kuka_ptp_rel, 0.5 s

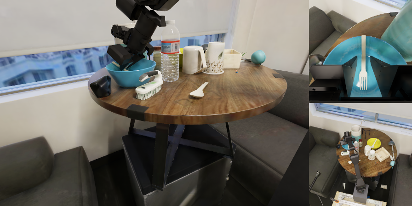R joints 27 138 115 -29 0 0, 546 277 56, 55 28 -79, 45 -89 0, 31. Camera 40 492 186, 74 -49 -46, -57 -82 -4

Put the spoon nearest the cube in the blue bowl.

PTP_REL {A1 0.71, A2 -1.51, A3 3.10, A4 -5.73, A5 0.87, A6 -1.76}
GRIP(30.0)
